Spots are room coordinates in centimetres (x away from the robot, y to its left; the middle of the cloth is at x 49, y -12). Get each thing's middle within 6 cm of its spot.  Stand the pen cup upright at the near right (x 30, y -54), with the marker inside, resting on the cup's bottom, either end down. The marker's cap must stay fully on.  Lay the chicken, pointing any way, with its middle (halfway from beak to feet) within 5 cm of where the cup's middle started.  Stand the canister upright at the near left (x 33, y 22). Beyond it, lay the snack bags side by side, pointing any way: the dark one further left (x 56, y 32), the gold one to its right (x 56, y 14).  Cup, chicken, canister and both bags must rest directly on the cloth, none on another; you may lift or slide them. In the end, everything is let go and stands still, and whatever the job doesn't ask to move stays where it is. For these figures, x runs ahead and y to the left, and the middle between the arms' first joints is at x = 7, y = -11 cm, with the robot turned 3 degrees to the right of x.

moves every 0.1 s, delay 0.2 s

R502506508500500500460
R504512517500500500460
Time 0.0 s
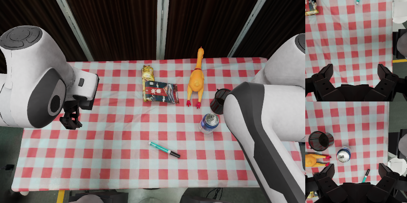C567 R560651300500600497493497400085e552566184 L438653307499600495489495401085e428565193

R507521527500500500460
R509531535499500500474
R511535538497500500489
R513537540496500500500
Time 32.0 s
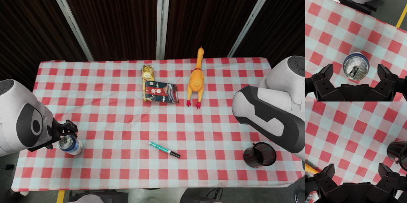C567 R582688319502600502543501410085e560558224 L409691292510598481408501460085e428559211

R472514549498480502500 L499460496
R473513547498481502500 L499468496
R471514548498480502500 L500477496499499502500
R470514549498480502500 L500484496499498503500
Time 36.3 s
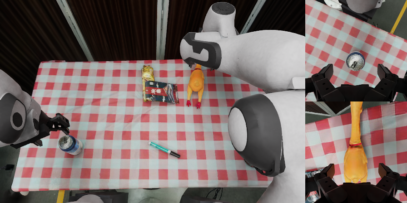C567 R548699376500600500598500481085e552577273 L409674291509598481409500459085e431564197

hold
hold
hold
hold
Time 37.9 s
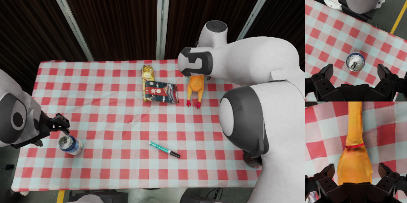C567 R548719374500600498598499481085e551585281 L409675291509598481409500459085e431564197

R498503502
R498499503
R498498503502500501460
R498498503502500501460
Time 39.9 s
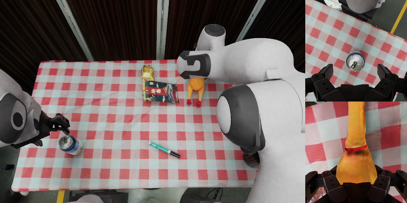C567 R547721375500600500598500481048e551586282 L409675291509598481409500459085e431564197

R530463446
R532476440
R525486451
R523491454
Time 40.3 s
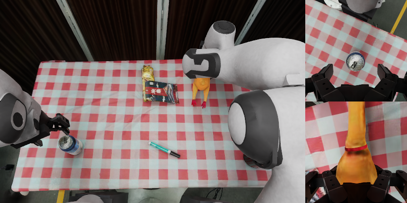C567 R552712369500600501598500480048e553578275 L409675291509598481409500459085e431564197

R523492455
R526492452
R522491461
R523491459
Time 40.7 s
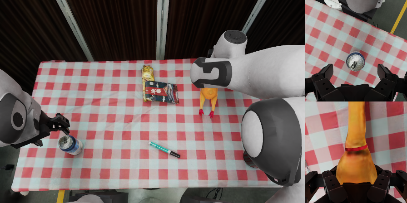C567 R558711357500600500598500480048e556573268 L409675291509598481409500459085e431564197

R523491457
R525493454
R520493461
R516500467
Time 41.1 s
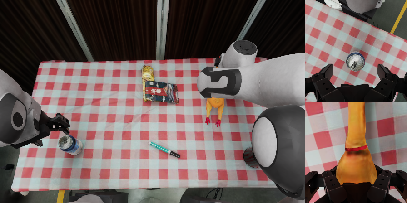C567 R565712347500600500598500480048e557570264 L409675291509598481409500459085e431564197

R512505474
R509509478
R509510480
R508507485
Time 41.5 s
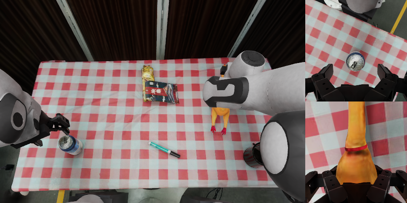C567 R569714339500600500598500480048e559568261 L409675291509598481409500459085e431564197

R506508490
R505509493
R504510495
R503512496
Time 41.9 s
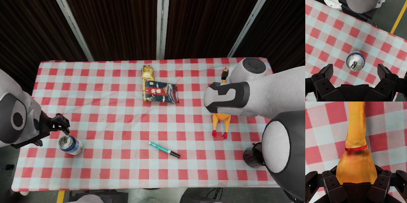C567 R571717336501600500598499480048e559568261 L409675291509598481409500459085e431564197

R504513496
R504513497
R503511497
R503508498
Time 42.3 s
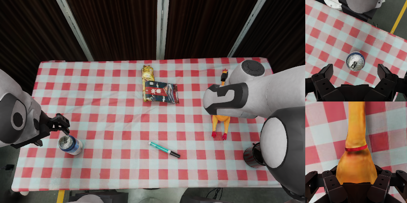C567 R571719335501600500598499480048e560569262 L409675291509598481409500459085e431564197

R503505498
R503503499
R503501499
R503501499
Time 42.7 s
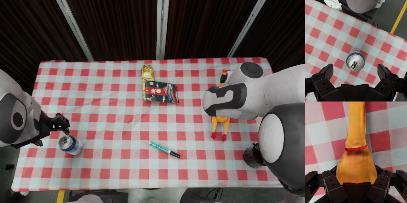C567 R571721335501600500598499480048e560570264 L409675291509598481409500459085e431564197

R503501499
R503501499
R503501499
R502501499
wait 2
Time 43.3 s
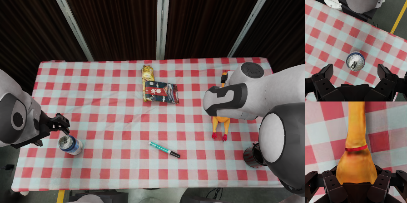C567 R572721335501600500598499481048e560570264 L409675291509598481409500459085e431564197

R498501500
R498501500
hold
hold
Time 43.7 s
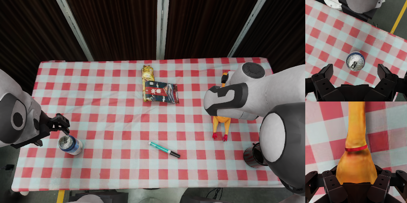C567 R572721335500600500598500481048e560570264 L409675291509598481409500459085e431564197

hold
hold
R500500500500500500537
R500500500500500500537
R500500500500500500537
